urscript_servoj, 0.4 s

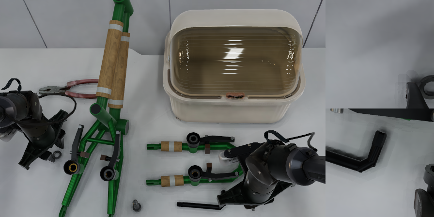R joints 33 108 -50 -7 35 22, 250 -156 49, 0 0 -100, 28 -96 0, 12. L joints 3 126 -74 -1 41 -60, 388 330 21, 0 0 -100, 90 -44 0, 34. Camera -13 -8 852, 54 6 -84, 3 -100 -5
servoj([0.5715, 1.8908, -0.8692, -0.1234, 0.6176, 0.3839]) # right
rq_move(225) # right
servoj([0.0592, 2.2016, -1.2987, -0.0162, 0.7164, -1.0402]) # left
rq_move(168) # left

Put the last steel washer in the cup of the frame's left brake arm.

rq_move(255) # right
servoj([0.0596, 2.2191, -1.2780, -0.0231, 0.6726, -1.0227]) # left
rq_move(166) # left
